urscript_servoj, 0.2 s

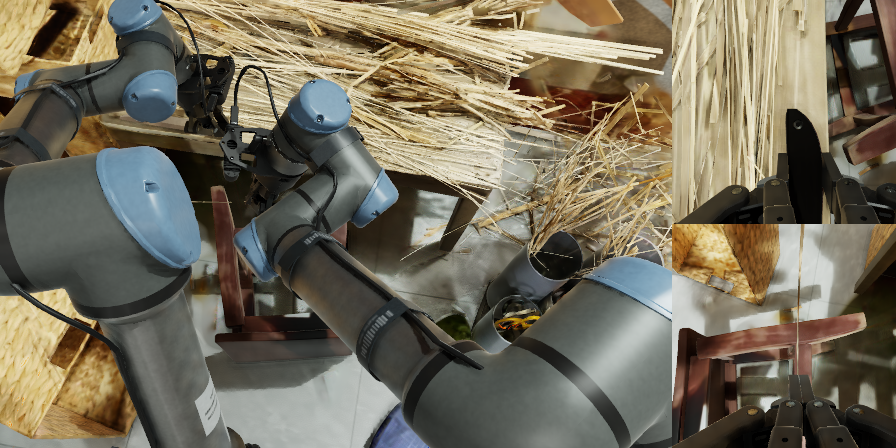R joints -39 -129 -83 -43 110 -51, 514 262 88, -11 40 -91, 97 24 0, 1. L joints -67 -128 -88 -60 76 112, 679 383 21, 1 -26 -97, -100 -2 0, 24. Camera 136 35 1010, 36 8 -93, 21 -98 0
servoj([-0.6814, -2.2514, -1.4425, -0.7491, 1.9166, -0.8923]) # right
rq_move(252) # right
servoj([-1.1669, -2.2349, -1.5282, -1.0486, 1.3229, 1.9582]) # left
rq_move(184) # left

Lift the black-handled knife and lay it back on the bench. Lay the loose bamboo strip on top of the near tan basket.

rq_move(255) # right
servoj([-1.1691, -2.2357, -1.5256, -1.0512, 1.3284, 1.9555]) # left
rq_move(144) # left
